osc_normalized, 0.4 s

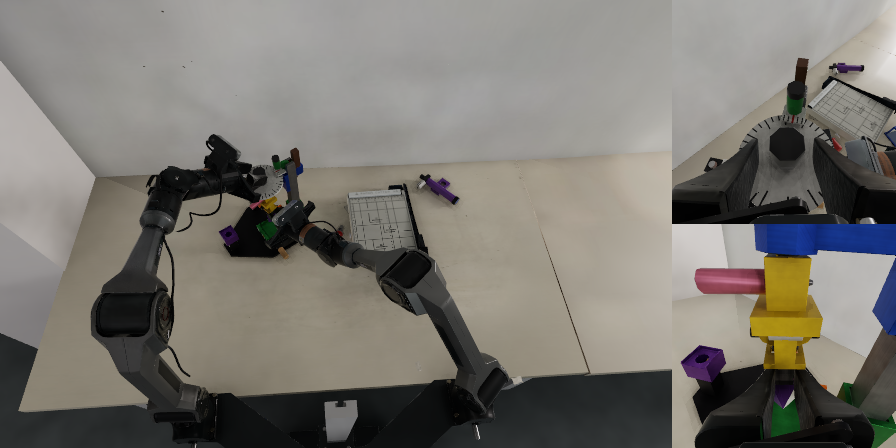R 470 134 94, 69 67 -27, 71 -71 3, 15. L 469 157 263, 57 -58 -57, -71 -70 -1, 45. Camera -130 5 992, 53 -3 -85, -6 -100 0

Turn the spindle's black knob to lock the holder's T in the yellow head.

[0.000, 0.000, 0.000, 0.000, 0.000, 0.000, 1.00, 0.036, -0.036, -0.035, 0.000, 0.000, 0.000, 0.10]
